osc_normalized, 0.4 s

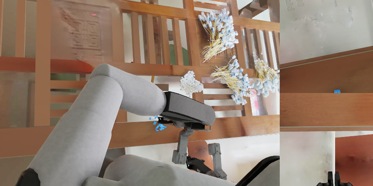R 145 -348 -54, 36 24 -90, 33 -94 -12, 2. L 251 -150 9, 1 0 -100, -19 98 0, 4. Camera 86 239 847, 27 -29 -92, 26 -90 36

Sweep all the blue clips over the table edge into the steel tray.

[0.000, 0.000, 0.000, 0.000, 0.000, 0.000, 1.00, -0.319, -0.058, -0.004, 0.002, -0.004, -0.004, 0.90]
